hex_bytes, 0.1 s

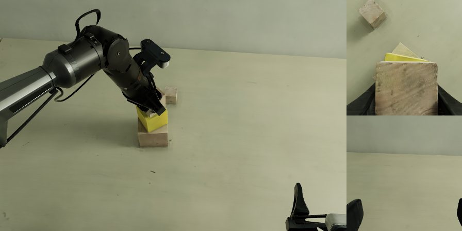R 286 503 160, 14 22 97, 99 -8 -13, 100. L -59 526 392, 25 95 20, 66 -2 -75, 49. Camera 702, 0 83 55, 100 0 0

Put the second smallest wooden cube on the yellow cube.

800800800800800800000800804806800800800DAC
